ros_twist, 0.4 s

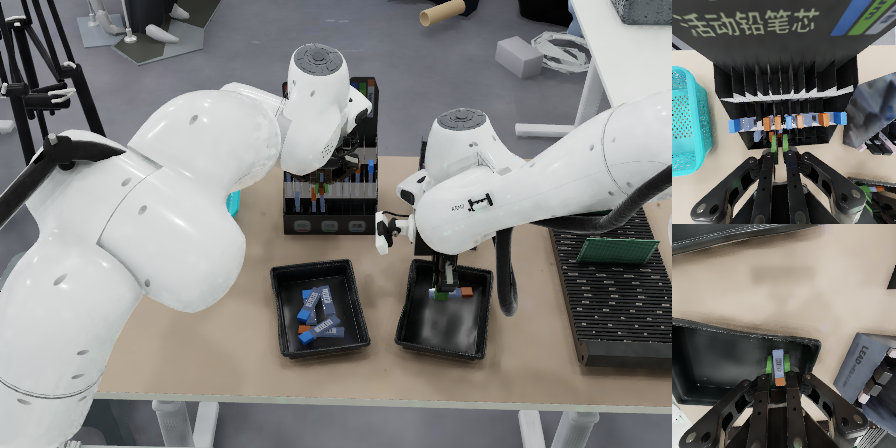R 475 -99 19, 0 -1 -100, 100 4 0, 15. L 643 108 100, 34 0 -94, 2 -100 0, 7. Camera -405 53 968, 74 2 -68, 3 -100 0

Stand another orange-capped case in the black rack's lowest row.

right_twist: {linear: {x: 0.000, y: 0.000, z: 0.017}, angular: {x: 0.00, y: 0.00, z: 0.00}}
right_gripper: {position: 0.000}
left_twist: {linear: {x: -0.005, y: 0.001, z: 0.020}, angular: {x: 0.00, y: 0.00, z: 0.00}}
left_gripper: {position: 0.017}
